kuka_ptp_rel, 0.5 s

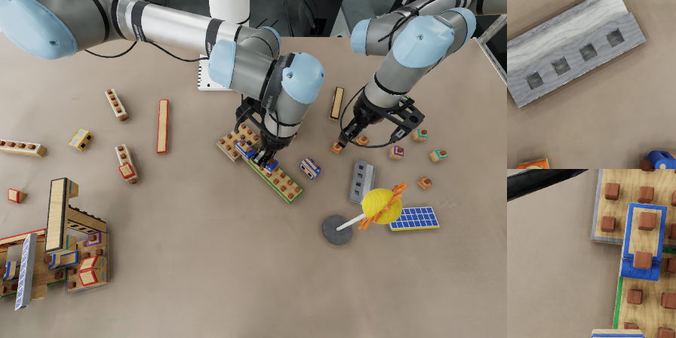R joints 30 -19 61 -97 109 -161, 495 91 117, -3 -7 -100, -72 69 -3, 32. L joints -46 -108 -110 -88 -121 -94, 457 322 152, 1 -1 -100, 63 -78 1, 43. Camera 800 5 697, -43 7 -90, 6 100 5

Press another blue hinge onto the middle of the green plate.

R: PTP_REL {A1 -0.37, A2 -0.52, A3 -2.93, A4 5.00, A5 -0.22, A6 3.95}
R: GRIP(0.3)
L: GRIP(42.4)
